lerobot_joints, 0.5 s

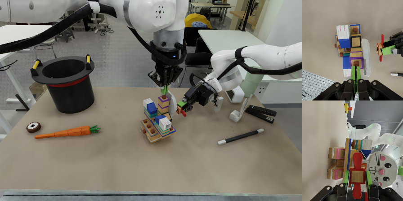R joints -24 52 38 -90 38 82 139, 481 -128 92, -68 73 -7, -10 1 100, 31. L joints -23 15 -26 -91 7 104 -75, 438 -49 213, 0 0 -100, 48 -88 0, 0. Camera -64 7 562, 78 -1 -62, -1 -100 1
{"right_j1.pos": -24.0, "right_j2.pos": 52.3, "right_j3.pos": 38.3, "right_j4.pos": -90.4, "right_j5.pos": 38.3, "right_j6.pos": 81.8, "right_j7.pos": 138.5, "right_grip.pos": 37, "left_j1.pos": -23.1, "left_j2.pos": 14.6, "left_j3.pos": -25.6, "left_j4.pos": -91.3, "left_j5.pos": 6.5, "left_j6.pos": 104.4, "left_j7.pos": -75.3, "left_grip.pos": 0}

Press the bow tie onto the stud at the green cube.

{"right_j1.pos": -23.2, "right_j2.pos": 53.7, "right_j3.pos": 38.6, "right_j4.pos": -90.8, "right_j5.pos": 40.8, "right_j6.pos": 81.2, "right_j7.pos": 141.5, "right_grip.pos": 0, "left_j1.pos": -23.1, "left_j2.pos": 14.6, "left_j3.pos": -25.6, "left_j4.pos": -91.3, "left_j5.pos": 6.5, "left_j6.pos": 104.4, "left_j7.pos": -75.3, "left_grip.pos": 0}
